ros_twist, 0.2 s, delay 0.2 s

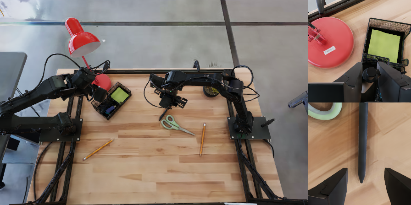R 144 -81 54, 0 0 -100, 55 84 0, 33. L 157 292 202, 53 -26 -81, -48 -88 -3, 12. Camera -305 23 1026, 42 -2 -91, -2 -100 1

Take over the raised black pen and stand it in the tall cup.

right_twist: {linear: {x: 0.000, y: 0.002, z: 0.002}, angular: {x: -0.05, y: -0.02, z: 0.02}}
right_gripper: {position: 0.034}
left_twist: {linear: {x: -0.005, y: 0.002, z: -0.117}, angular: {x: 0.00, y: 0.00, z: 0.00}}
left_gripper: {position: 0.000}
